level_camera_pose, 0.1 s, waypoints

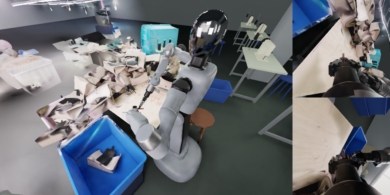R -57 794 736, -49 72 -49, -6 -59 -81, 44. L -93 802 730, -3 60 80, -4 -80 60, 11. Camera 928, 1 67 74, 100 -1 0
R486699434451572451494441419044 L477701433497560580496420560011

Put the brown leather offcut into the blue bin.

R488695436450572451493441419045 L477700433497559580496420559000
